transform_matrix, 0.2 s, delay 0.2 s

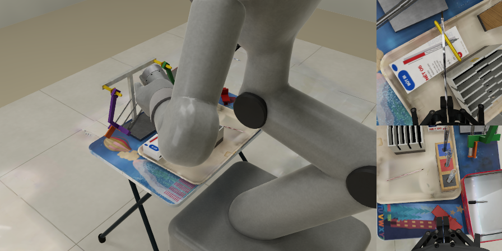R 308 -243 210, -1 52 -86, 100 1 0, 1. L 243 125 110, 21 -36 -91, -37 -89 27, 1. Camera -432 811 860, 53 -60 -61, -75 -66 0
right matrix: -0.007 1.000 -0.006 0.308 0.856 0.010 0.517 -0.243 0.517 -0.002 -0.856 0.210; gripper: 0.001
left matrix: 0.905 -0.372 0.206 0.243 -0.284 -0.889 -0.360 0.125 0.317 0.268 -0.910 0.110; gripper: 0.001

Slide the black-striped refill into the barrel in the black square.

right matrix: -0.008 1.000 -0.006 0.308 0.856 0.010 0.516 -0.243 0.516 -0.001 -0.856 0.210; gripper: 0.000
left matrix: 0.506 -0.803 0.316 0.254 -0.665 -0.596 -0.450 0.083 0.550 0.017 -0.835 0.153; gripper: 0.000
